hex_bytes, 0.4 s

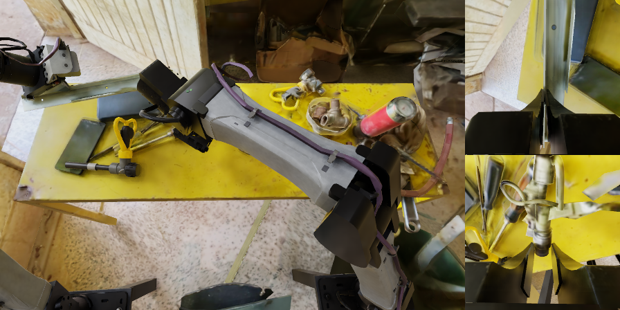R -73 519 256, 0 91 43, 85 22 -48, 25. L -394 492 378, 41 81 42, 24 35 -91, 2. Camera 613, 2 92 38, 100 -3 0

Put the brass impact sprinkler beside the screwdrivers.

53579D71E83080E7D9FFF800800800800800800FFF
